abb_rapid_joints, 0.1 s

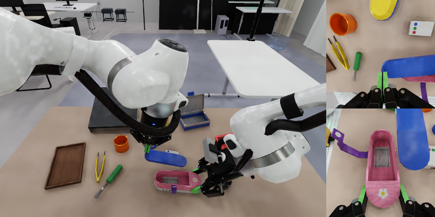R joints 97 -22 -62 -159 84 163 -133, 314 -98 23, 4 72 -70, 100 -5 1, 59. L joints -79 -1 31 -120 10 112 -46, 370 59 134, 2 19 -98, -5 -98 -19, 3. Camera -19 15 599, 79 -1 -61, -1 -100 1
T_ROB_R: MoveAbsJ [97.1,-21.7,-62.3,-159.3,83.8,162.8,-132.6], vmax, fine, tool0;
T_ROB_R: g_MoveTo 59.1;
T_ROB_L: MoveAbsJ [-78.7,-0.9,31.0,-119.7,10.5,111.7,-46.5], vmax, fine, tool0;
T_ROB_L: g_MoveTo 3.1;

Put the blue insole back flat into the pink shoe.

T_ROB_R: g_MoveTo 19.1;
T_ROB_L: MoveAbsJ [-80.7,-3.0,28.6,-123.1,13.6,109.8,-52.4], vmax, fine, tool0;
T_ROB_L: g_MoveTo 0.0;
